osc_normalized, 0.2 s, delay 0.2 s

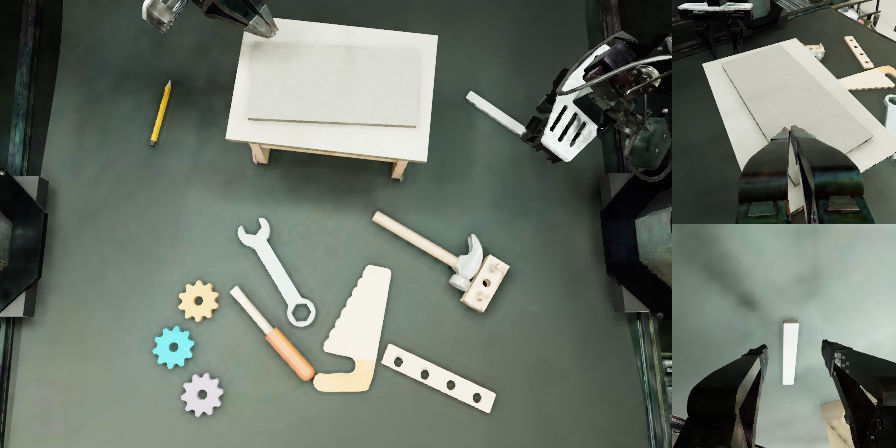R 164 -289 41, 11 16 -98, -82 57 0, 42. L 219 61 187, -50 -78 -38, -85 53 1, 0. Camera -113 -10 711, 20 -1 -98, -1 -100 1

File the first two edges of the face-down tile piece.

[0.001, 0.000, 0.002, 0.000, 0.000, 0.000, -0.37, 0.000, 0.000, 0.000, 0.000, 0.000, 0.000, 1.00]
